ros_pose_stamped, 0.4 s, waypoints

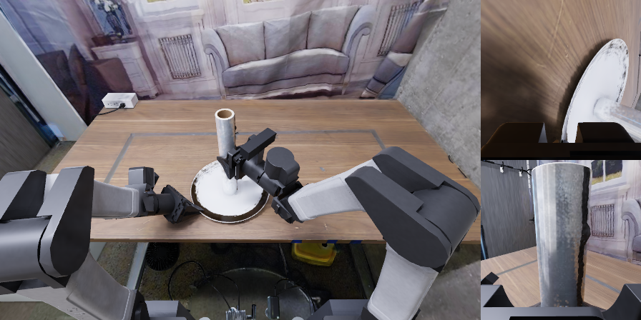R 393 71 162, 70 71 7, 71 -71 0, 42. L 302 156 16, 49 -52 -70, 50 -49 71, 6. Camera -59 26 618, 69 1 -72, 0 -100 -1
right_pose: {position: {x: 0.3930, y: 0.0712, z: 0.1623}, orientation: {x: -0.630, y: -0.262, z: -0.675, w: 0.280}}
right_gripper: {position: 0.0421}
left_pose: {position: {x: 0.3019, y: 0.1564, z: 0.0164}, orientation: {x: 0.851, y: 0.354, z: 0.137, w: 0.363}}
left_gripper: {position: 0.0058}

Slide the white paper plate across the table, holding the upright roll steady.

right_pose: {position: {x: 0.3929, y: 0.0711, z: 0.1612}, orientation: {x: -0.632, y: -0.262, z: -0.674, w: 0.279}}
right_gripper: {position: 0.0000}
left_pose: {position: {x: 0.3028, y: 0.1557, z: 0.0124}, orientation: {x: 0.858, y: 0.352, z: 0.142, w: 0.347}}
left_gripper: {position: 0.0000}
